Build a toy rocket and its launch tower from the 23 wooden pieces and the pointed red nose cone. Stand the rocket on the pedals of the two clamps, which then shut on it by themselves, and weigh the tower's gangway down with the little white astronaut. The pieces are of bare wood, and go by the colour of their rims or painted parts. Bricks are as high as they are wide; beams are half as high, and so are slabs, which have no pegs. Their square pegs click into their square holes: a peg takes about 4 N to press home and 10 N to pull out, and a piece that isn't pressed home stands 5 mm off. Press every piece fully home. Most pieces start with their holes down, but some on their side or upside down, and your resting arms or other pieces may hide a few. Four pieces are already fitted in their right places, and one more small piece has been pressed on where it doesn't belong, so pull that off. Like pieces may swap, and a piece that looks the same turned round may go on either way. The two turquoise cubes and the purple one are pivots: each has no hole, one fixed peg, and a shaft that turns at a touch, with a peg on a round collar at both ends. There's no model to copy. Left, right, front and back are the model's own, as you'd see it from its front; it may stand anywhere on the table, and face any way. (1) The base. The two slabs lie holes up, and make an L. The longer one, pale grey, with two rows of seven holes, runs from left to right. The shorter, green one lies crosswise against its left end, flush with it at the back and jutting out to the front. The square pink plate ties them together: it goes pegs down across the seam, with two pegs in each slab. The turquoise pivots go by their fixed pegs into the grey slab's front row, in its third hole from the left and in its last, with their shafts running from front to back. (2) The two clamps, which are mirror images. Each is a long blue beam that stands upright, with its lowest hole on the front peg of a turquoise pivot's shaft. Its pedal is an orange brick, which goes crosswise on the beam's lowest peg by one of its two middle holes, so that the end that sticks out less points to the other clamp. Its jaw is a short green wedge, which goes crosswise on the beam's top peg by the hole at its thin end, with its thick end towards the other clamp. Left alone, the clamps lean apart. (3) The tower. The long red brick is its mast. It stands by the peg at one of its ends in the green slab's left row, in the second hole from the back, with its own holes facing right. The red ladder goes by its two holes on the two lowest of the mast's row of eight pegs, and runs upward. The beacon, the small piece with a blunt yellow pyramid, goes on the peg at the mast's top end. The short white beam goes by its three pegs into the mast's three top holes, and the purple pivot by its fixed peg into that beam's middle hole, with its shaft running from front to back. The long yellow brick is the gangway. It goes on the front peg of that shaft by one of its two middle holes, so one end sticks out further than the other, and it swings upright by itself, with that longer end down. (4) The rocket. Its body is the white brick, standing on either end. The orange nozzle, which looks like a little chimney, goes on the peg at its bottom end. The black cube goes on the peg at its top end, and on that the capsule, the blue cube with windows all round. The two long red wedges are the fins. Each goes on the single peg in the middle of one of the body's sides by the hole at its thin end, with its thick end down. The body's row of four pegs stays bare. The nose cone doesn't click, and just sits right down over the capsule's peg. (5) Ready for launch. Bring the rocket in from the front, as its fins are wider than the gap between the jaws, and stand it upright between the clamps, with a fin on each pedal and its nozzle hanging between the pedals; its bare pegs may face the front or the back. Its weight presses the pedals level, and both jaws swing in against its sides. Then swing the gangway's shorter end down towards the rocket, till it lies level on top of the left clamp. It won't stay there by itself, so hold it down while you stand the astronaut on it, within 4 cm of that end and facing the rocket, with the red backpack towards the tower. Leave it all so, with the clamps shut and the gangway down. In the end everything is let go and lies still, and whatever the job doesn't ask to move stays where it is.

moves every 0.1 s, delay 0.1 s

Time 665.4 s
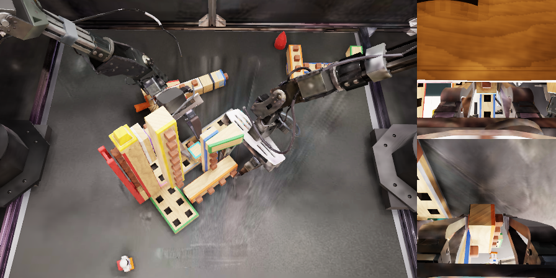C566 R510674310460586468437500578043 L493674319553550431579500561031

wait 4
R499500501
hold
hold
R500501500
R499501501
R499501501
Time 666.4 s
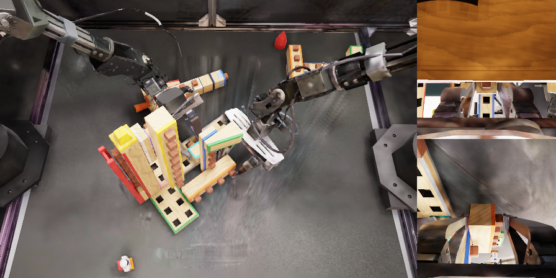C566 R509673311460586468437499578043 L493674319553550431579500561031

R499501502
R500502502
R499502503
R500503502
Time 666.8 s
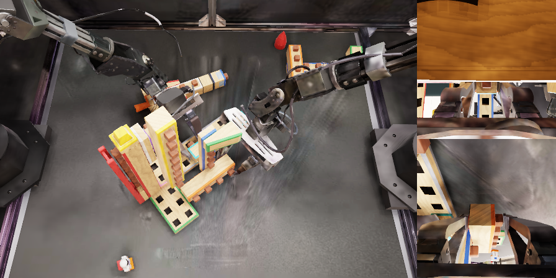C566 R508673311459586468437499578043 L493674319553550431579500561031

R500503503
R501504503
R500504504
R500503503
R499501502
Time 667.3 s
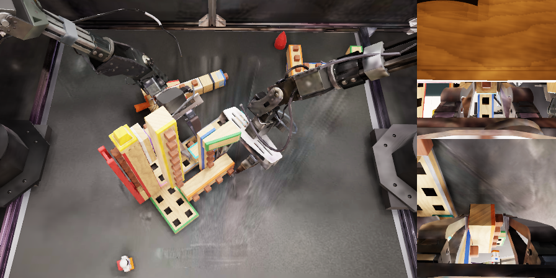C566 R508673311460586468437499578043 L493674319553550431579500561031

R499501503
R499501503
R499501503
R499500503
R499501503
R499501505
R498501505
R498501506
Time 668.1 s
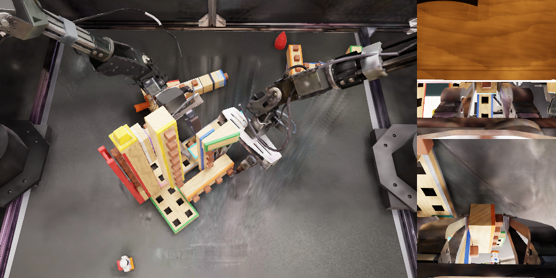C566 R508674311460586468437500577043 L493674319553550431579500561031

R500500500500500500490
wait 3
R501499500
R503499498
R505499498
R507499498
R507499499
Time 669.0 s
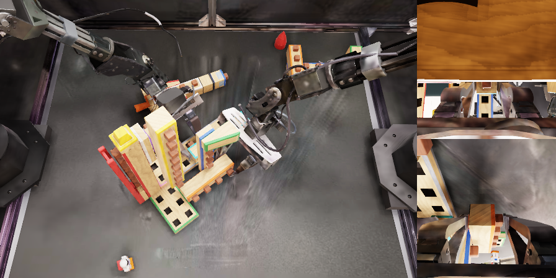C566 R508674311460586468437500578043 L493674319553550431579500561031

R504498500
R503497500
R502497499
R502497499
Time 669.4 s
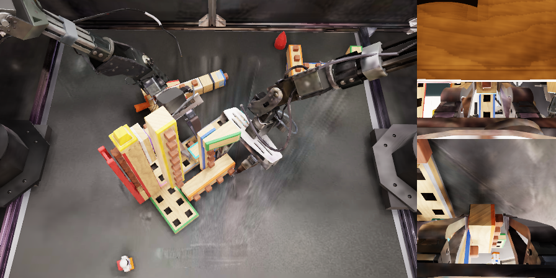C566 R509674312460586468437500578043 L493674319553550431579500561031

R502496499
R502497499
R502497499
R502496499
R502497499
R501497499
R501499499
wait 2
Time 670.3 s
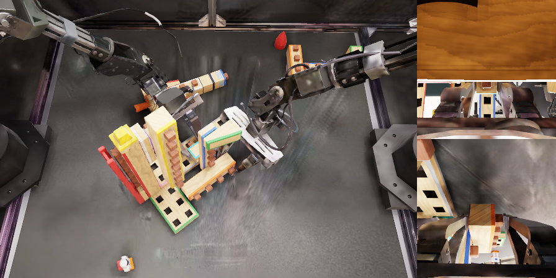C566 R509673312460586468437500578043 L493674319553550431579500561031

hold
R501501499
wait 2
R501500498
R502501496
R502501496497500504490
R503503494495499507490
R501503497494501507490
R499503501494503506490
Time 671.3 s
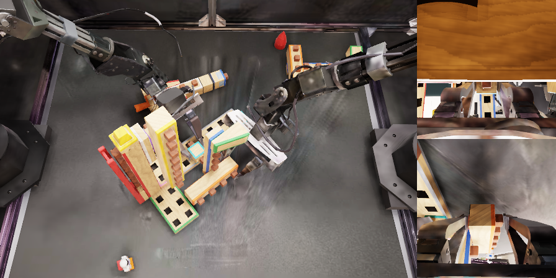C566 R510674310457583464435499576043 L493674319553550431579500561031

R498502502495503503490
R498504504497503500490
R498505503
R497505503
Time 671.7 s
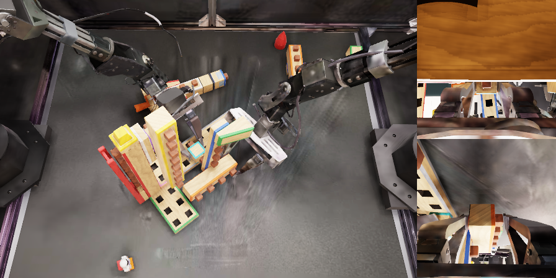C566 R509673311451579462436498577043 L493674319553550431579500561031

R498506502
R497505502
R497505501
R497505502
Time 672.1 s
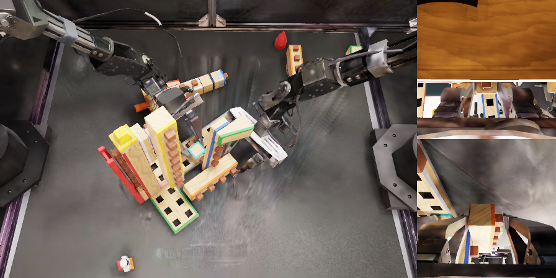C566 R510673311452579462436498577043 L493674319553550431579500561031

R497505501
R497505501
R498503501
R498502501
hold
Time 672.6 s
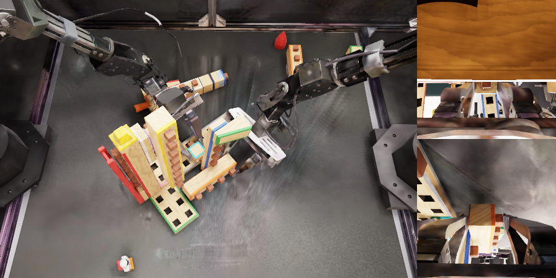C566 R509674311452579462437499577043 L493674319553550431579500561031

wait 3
R500500499
R499500500
hold
R498500500
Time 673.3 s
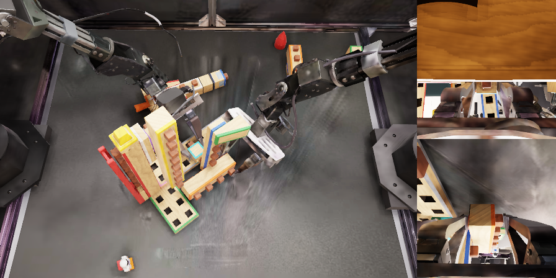C566 R509674312452579462437499578043 L493674319553550431579500561031

hold
hold
R498500500
hold
R498500501
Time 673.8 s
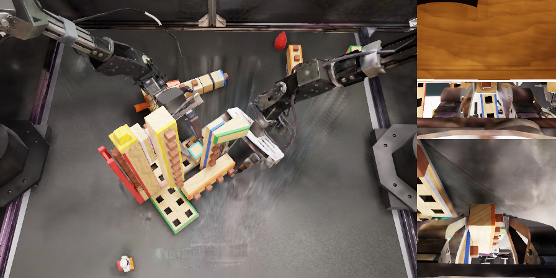C566 R508674312452579461437500578043 L493674319553550431579500561031

hold
R499500501
R499500501
R498500502
R499500502
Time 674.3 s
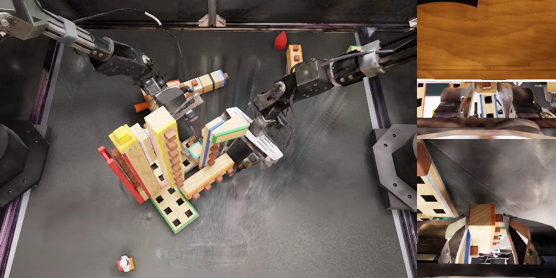C566 R508675312452579462437500578043 L493674319553550431579500561031

R498500502
R498499502
R499499502
hold
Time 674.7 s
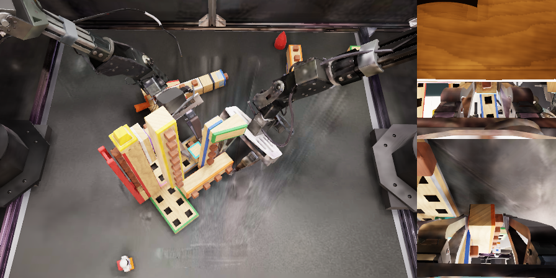C566 R507675312452579462437500578043 L493674319553550431579500561031

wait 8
R498499503500501501490 L500501498
R496498505500502501490 L501500497500501500490
R496498507500503502490 L500500496
R495498510500504502490 L501499494
R495497511501504502490 L501499493500502500490
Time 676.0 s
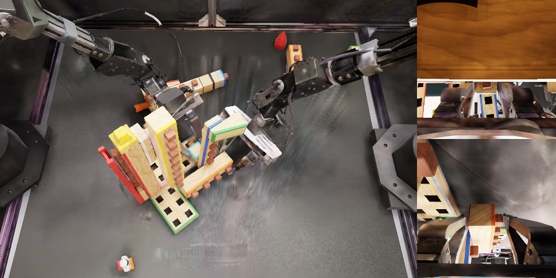C566 R507675313452579461437500578043 L493674319553550431579500561031

R495497513501504501490 L502498492
R493496515501505502490 L501498490
R493496516501505502490 L502498488499503500490
R492494517501505502490 L502498488499503499490
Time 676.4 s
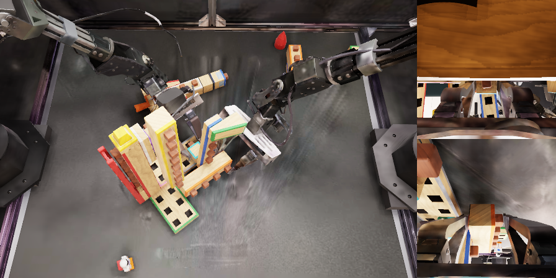C566 R507675313451579462437499578043 L493674319553550431579500561031

R492494520501506502490 L502498486499504499490
R491494522501507502490 L502498484499504499490
R490494524501507503490 L502497484499504499490
R489493526502508503490 L503497482499505499490
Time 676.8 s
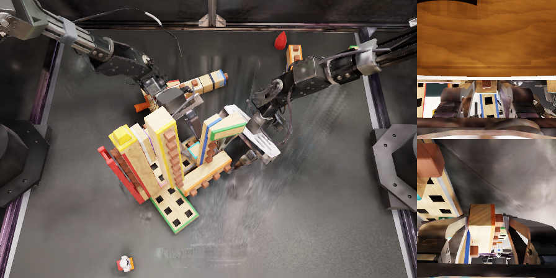C566 R507675313452579462437499578043 L493674319553550431579500561031

R489492528502509503490 L503497479499505499490
R488492529502509504490 L503496479499505499490
R500500500500500500490 L500500500500500500490
R500500500
R500498502 L500500498
R500499502 L501499498
R500499501 L500500498
R500499501 L500500499
R501499500 L500500500
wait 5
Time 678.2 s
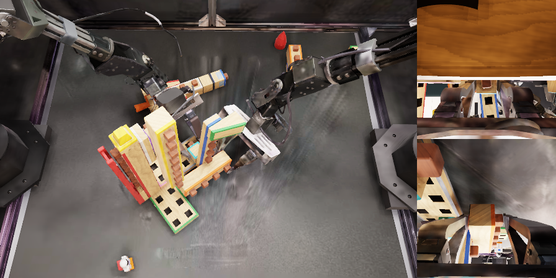C566 R506675313452579462437499578043 L493674319553550431579500561031

hold
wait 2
R502500497500498500490 L501500502
R504501494 L500500503500499500490
R504501495 L500500503
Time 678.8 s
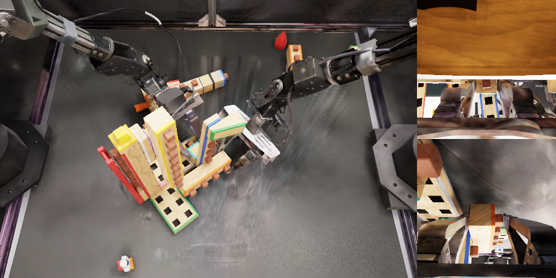C566 R506675313451579462438499578043 L492674319553550431579500561031

R505501492500497499490 L500501504
R506502490500497499490 L500501506500498500490
R507502490499497499490 L499501506
R508502488499496498490 L500501507
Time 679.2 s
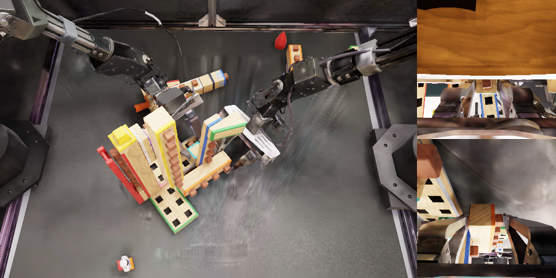C566 R506675313451578462438499579043 L492674319553550431579500561031

R508502486499496499490 L500502508501497501490
R508502487499496498490 L499502508
R507502487500496498490 L499502508
R507501488500495499490 L499501508
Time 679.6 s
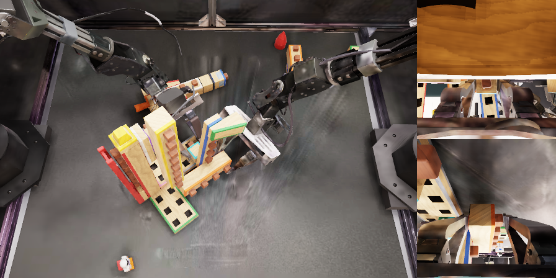C566 R506675313451578462439499579043 L493674319553550431579500561031

R500500500500500500490 L500500500500500500490
R500500500
R502501498
R501500498
R502500498501499498490
R501499498502499497490
R502499497503499495490
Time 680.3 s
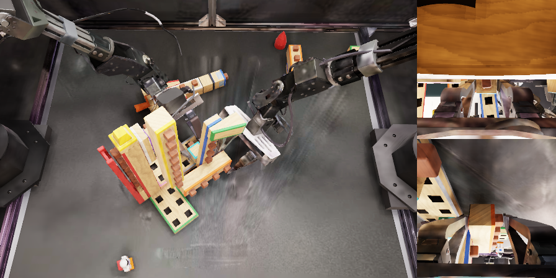C566 R506675313451579463439499579043 L493674319553550431579500561031

R502499498504499495490
R501499499504498495490
R501499498504498495490
R501500499504498495490
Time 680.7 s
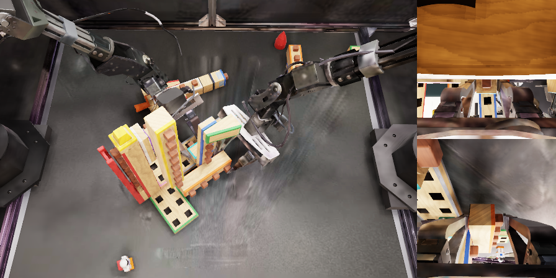C566 R507674313456584467439500579043 L493674319553550431579500561031

R502500498504498496490
R501500499503498496490
R502500499503499496490
R502501498502499497490
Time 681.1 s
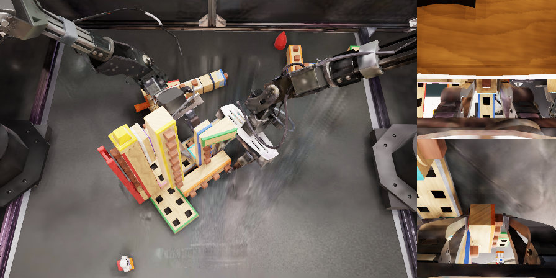C566 R507674313460586469439499579043 L493674319553550431579500561031

R502501498
R502501498
R501501498
R501501498
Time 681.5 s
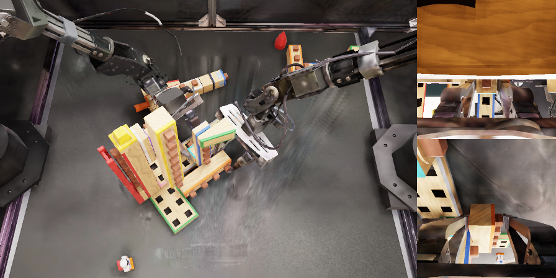C566 R507674313461587471439499579043 L493674319553550431579500561031

R501501498
R501501499
hold
R501500499500499500522 L500500500500500500514
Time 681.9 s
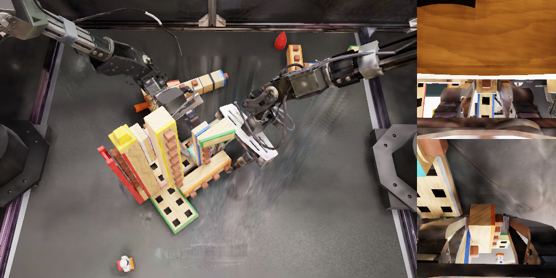C566 R507673313461587471438499579043 L493674319553550431579500561031

R501501499500500500522 L500500500500500500514
R501500499500500500519 L500500500500500500512
hold
hold
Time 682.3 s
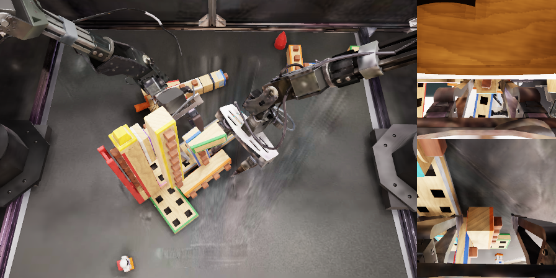C566 R507674313462588470438500579064 L493674319553550431579500561044

hold
hold
hold
hold
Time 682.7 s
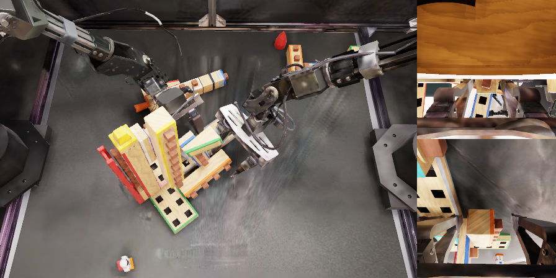C566 R507674313462588471438499579064 L493674319553550431579500561044

R504490503 L494494508
R508480506 L487487516
R522473509503495497500 L475473519499500502500
R535473512506491493500 L465464516499501504500
R552486517514485486500 L455457498499503508500
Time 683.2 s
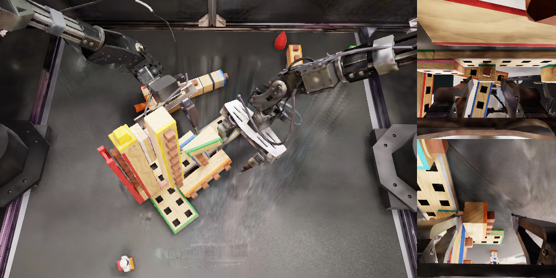C566 R512668314465589471435499576064 L488667324552550431580501560044

R564497519520480481500 L450453483499505511500
R568500529526478478500 L444456473500505514500
R566496536529479478500 L439461470501505515500
R559495547532482479500 L441463466504505519500
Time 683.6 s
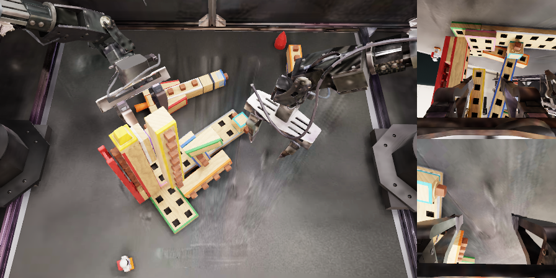C566 R533665321491599489419500558064 L471649320542557429581512558044

R553495555535483481500 L444462464506504523500
R542502558536483483500 L446460463511501526500
R533507559536481485500 L446459466516497527500
R523508552533479488500 L445459476520490524500
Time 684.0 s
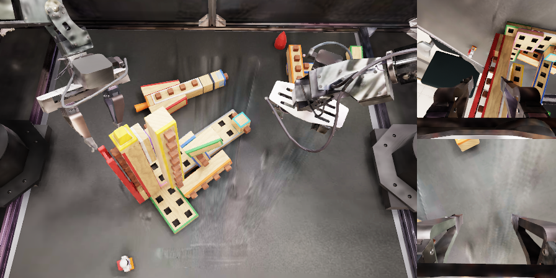C566 R551665339511595530408498540064 L450634308523573436574529560044

R515507545530478489500 L446459486524484521500
R506505534524479491500 L448462498525477514500
R501503527520480493500 L450465504525473509500
R499503518514484495500 L471475514522470503500
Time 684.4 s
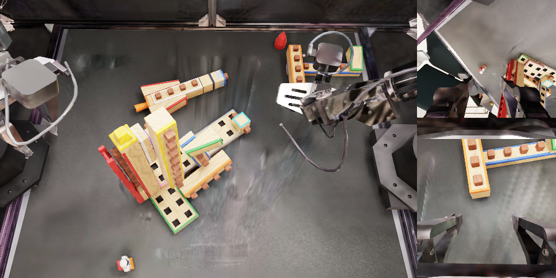C566 R555666354508578562401498516064 L429619303515592463548525584044

R498502512511487496500 L490483518519471500500
R500503508507492496500 L510490519514474496500
R501503504504496497500 L520493518512477494500
R501504502502499497500 L523495514509483494500
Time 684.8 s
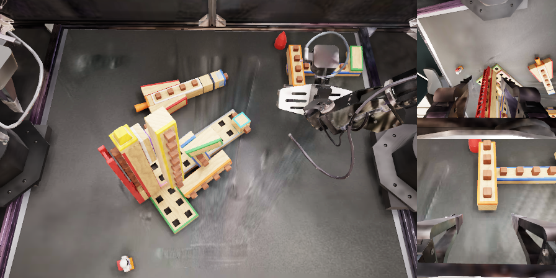C566 R554666357501571570400499502064 L424613308525596490514507599044

R503504502 L521496510507487495500
R502503502 L517497505504493497500
R502503502 L512500502502497499500
R501502502 L510501501
